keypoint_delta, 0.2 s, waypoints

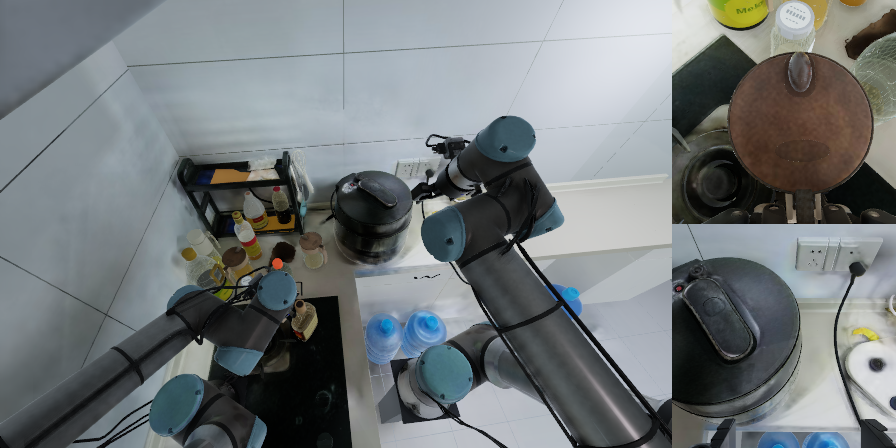R 251 514 510, -4 89 45, 100 0 10, 87. L -189 769 303, -20 95 23, 67 -4 74, 19. Camera 911, -2 77 64, 100 3 0

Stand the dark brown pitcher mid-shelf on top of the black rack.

L498461503488501486513500514
